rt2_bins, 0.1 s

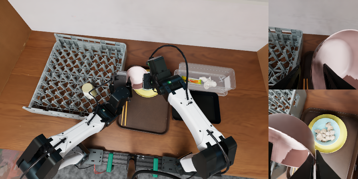R 374 -41 212, 47 27 -84, 21 -96 -19, 4. L 368 71 209, 93 -9 -35, -5 -99 12, 37. Camera 41 7 899, 37 2 -93, 10 -100 2

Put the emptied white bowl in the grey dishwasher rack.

0 128 128 128 128 128 128 255 128 129 128 128 127 130 155
